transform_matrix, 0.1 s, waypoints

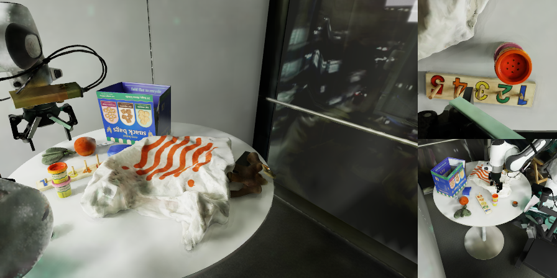R 297 -339 170, -1 -3 -100, 40 92 -3, 87. Camera -342 57 499, 34 -83 -44, -92 -39 3
matrix: -0.915 0.402 -0.008 0.297 0.403 0.915 -0.026 -0.339 -0.003 -0.027 -1.000 0.170; gripper: 0.087

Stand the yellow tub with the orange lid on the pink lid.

matrix: -0.915 0.402 -0.002 0.296 0.402 0.915 -0.003 -0.334 0.001 -0.003 -1.000 0.167
